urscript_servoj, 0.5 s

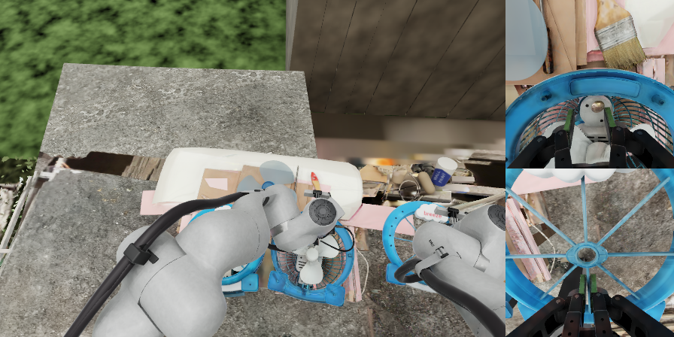R joints -24 -17 -6 -153 -3 136 -16, 347 -483 224, -1 0 -100, -18 -98 0, 4. L joints -22 23 -21 -122 28 152 -59, 446 -142 133, 19 -6 -98, -8 -100 5, 40. Camera 76 32 1209, 49 3 -87, 6 -100 0
servoj([-0.4190, -0.2916, -0.1057, -2.6636, -0.0491, 2.3700, -0.2744]) # right
rq_move(242) # right
servoj([-0.3888, 0.4099, -0.3734, -2.1349, 0.4902, 2.6514, -1.0301]) # left
rq_move(136) # left

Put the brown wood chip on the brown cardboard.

servoj([-0.4190, -0.2916, -0.1057, -2.6640, -0.0491, 2.3714, -0.2744]) # right
rq_move(255) # right
servoj([-0.3910, 0.4524, -0.3713, -2.1015, 0.4899, 2.6773, -1.0289]) # left
